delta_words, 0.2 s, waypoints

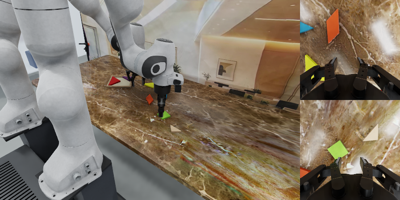R 52 516 703, -1 100 0, -8 0 -100, 47. L -70 506 963, 0 100 -1, -95 0 -30, 49. Camera 578, 0 54 84, 100 0 0

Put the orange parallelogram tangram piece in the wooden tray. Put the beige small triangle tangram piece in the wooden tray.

R right 20 near 28 cw 10 L right 22 down 4 near 22 tipaway 0 close 1
